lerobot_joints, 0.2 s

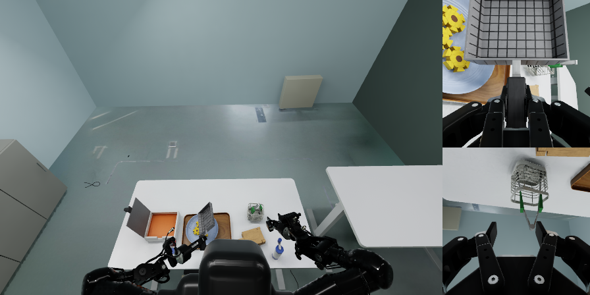R joints 106 -69 -46 121 -72 -4 -24, 401 -269 219, 73 20 -65, -27 96 -1, 61. L joints -29 55 -8 -121 49 21 -1, 310 111 151, 62 -64 -46, 8 -53 84, 23. Camera -54 -2 1239, 69 1 -72, 0 -100 -2
{"right_j1.pos": 106.1, "right_j2.pos": -69.0, "right_j3.pos": -45.9, "right_j4.pos": 121.3, "right_j5.pos": -72.0, "right_j6.pos": -3.7, "right_j7.pos": -24.1, "right_grip.pos": 69, "left_j1.pos": -29.5, "left_j2.pos": 55.4, "left_j3.pos": -7.9, "left_j4.pos": -120.8, "left_j5.pos": 49.3, "left_j6.pos": 21.4, "left_j7.pos": -1.4, "left_grip.pos": 26}

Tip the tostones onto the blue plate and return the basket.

{"right_j1.pos": 106.1, "right_j2.pos": -69.0, "right_j3.pos": -45.9, "right_j4.pos": 121.3, "right_j5.pos": -72.0, "right_j6.pos": -3.7, "right_j7.pos": -24.1, "right_grip.pos": 70, "left_j1.pos": -34.7, "left_j2.pos": 62.4, "left_j3.pos": -8.1, "left_j4.pos": -123.6, "left_j5.pos": 50.1, "left_j6.pos": 15.8, "left_j7.pos": 5.5, "left_grip.pos": 0}
